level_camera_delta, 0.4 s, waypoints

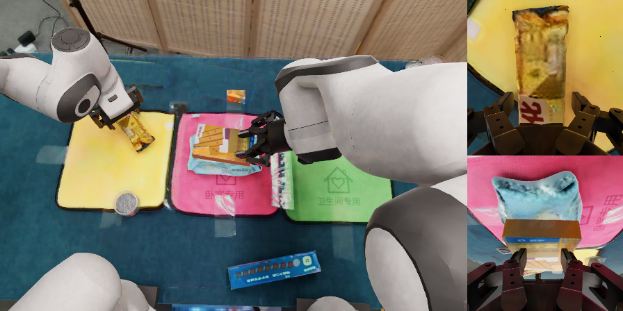R 29 772 310, -71 70 10, -15 0 -99, 44. L -301 837 416, 0 100 0, -78 0 -62, 72. Camera 869, 1 94 34, 100 -1 0

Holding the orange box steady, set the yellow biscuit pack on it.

R500502500500500499500 L500502500500501500472
